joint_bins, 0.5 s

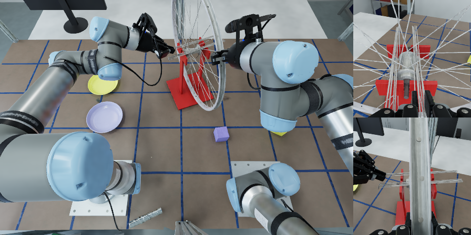R joints 106 -126 118 -135 -87 -3, 358 -116 491, 72 26 -64, 35 -94 0, 24. L joints -88 -83 -115 -45 39 56, 500 51 377, 29 -77 -57, -93 -36 0, 13. Camera -114 24 942, 46 0 -89, 0 -100 0

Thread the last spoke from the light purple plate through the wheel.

128 128 128 128 128 128 18 128 129 128 127 128 128 50
